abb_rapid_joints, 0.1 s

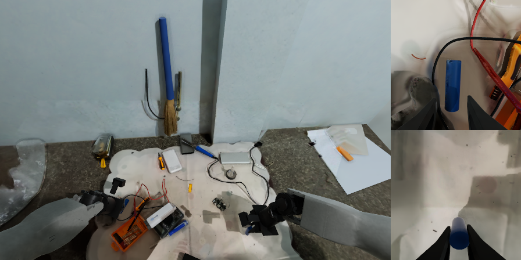R joints -36 -57 78 103 -6 -23 46, 390 -148 72, -7 41 -91, 99 16 0, 18. L joints 17 64 -54 -94 72 39 -13, 484 376 42, 33 -10 -94, -30 -95 0, 33. Torso joints -186. Base. Camera 159 60 850, 69 0 -72, 0 -100 0
T_ROB_R: MoveAbsJ [-36.3,-56.6,78.4,103.4,-5.8,-22.9,45.8], vmax, fine, tool0;
T_ROB_R: g_MoveTo 17.9;
T_ROB_L: MoveAbsJ [16.7,63.7,-53.9,-94.3,71.8,38.8,-13.3], vmax, fine, tool0;
T_ROB_L: g_MoveTo 32.6;
Set_torso [-186.5];
Set_base [0.0,0.0,0.0];

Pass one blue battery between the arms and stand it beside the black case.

T_ROB_R: MoveAbsJ [-36.1,-56.2,78.4,102.7,-5.7,-22.5,45.5], vmax, fine, tool0;
T_ROB_R: g_MoveTo 4.6;
T_ROB_L: g_MoveTo 34.1;
